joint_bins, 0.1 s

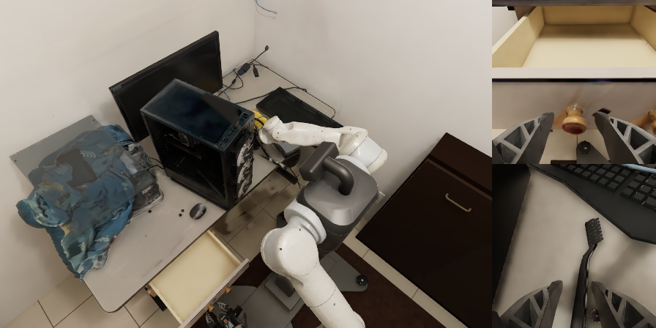R joints -71 -43 57 -107 81 47 -36, 486 -186 50, 60 21 -77, 19 -97 -12, 31. L joints 150 -83 -127 -98 -20 -13 -38, 128 411 -61, 84 -7 -54, -8 -100 0, 42. Camera -70 463 1194, 35 -43 -83, -77 -64 1

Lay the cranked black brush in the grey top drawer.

128 129 128 128 128 128 128 93 128 128 128 128 128 128 128 129
